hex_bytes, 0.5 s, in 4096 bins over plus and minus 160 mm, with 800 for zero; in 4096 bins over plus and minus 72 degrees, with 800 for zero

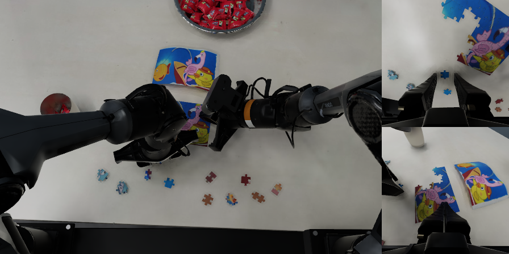R 36 688 290, -64 72 26, 40 2 92, 0. L -65 685 195, 0 100 -1, 96 1 28, 39. Camera 704, 0 93 36, 100 0 0

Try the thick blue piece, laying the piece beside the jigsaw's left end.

7BB7FA8517FE8037FDFFF8028048348008008009AB
